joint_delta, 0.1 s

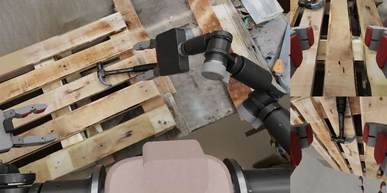R joints -25 108 -145 74 46 -83 -27, 489 57 250, 23 54 -81, -95 -4 -30, 106. L joints -93 -42 32 -111 -115 128 40, 268 412 233, 28 -71 -64, -94 -35 -2, 106. Camera 34 49 1213, 31 -1 -95, -5 -100 -1

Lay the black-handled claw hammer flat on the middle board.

R500490503523501487506500
